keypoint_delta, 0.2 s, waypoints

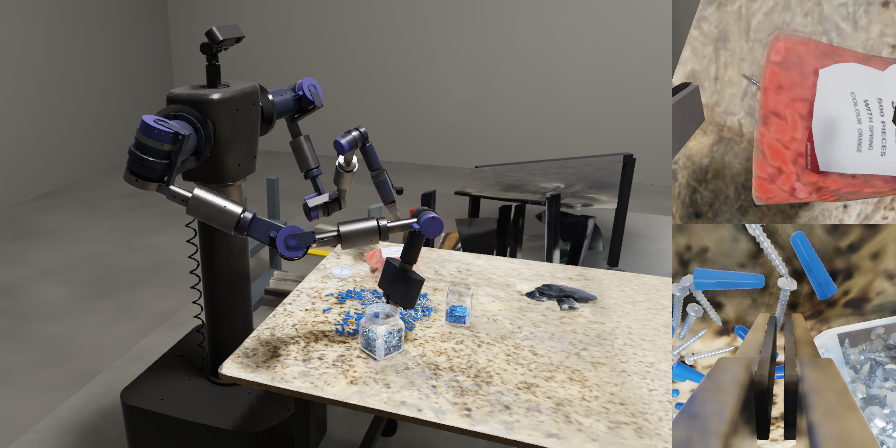R 132 847 1527, -30 94 -13, 39 -1 -92, 3. L 205 720 2038, 41 91 0, 1 0 -100, 86. Camera 874, 0 34 94, 100 0 0

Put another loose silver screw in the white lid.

R501487501503500497499500505 L500500500500500496500500505
